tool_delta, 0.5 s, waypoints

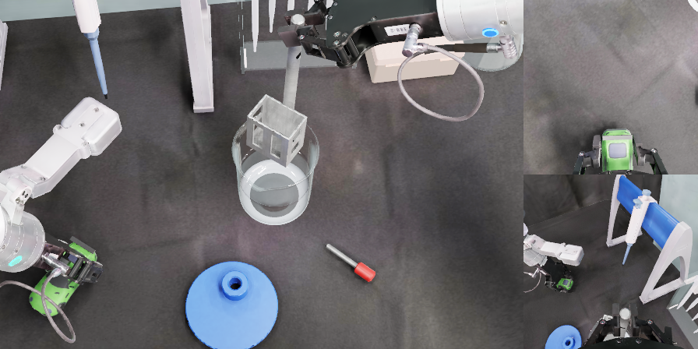R 32 496 394, -84 50 23, 31 9 95, 12. L -208 740 267, 14 96 23, 85 0 -52, 40. Camera 784, 0 89 45, 100 0 0

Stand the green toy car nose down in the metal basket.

R520432544524499504488 L541530441503547496486
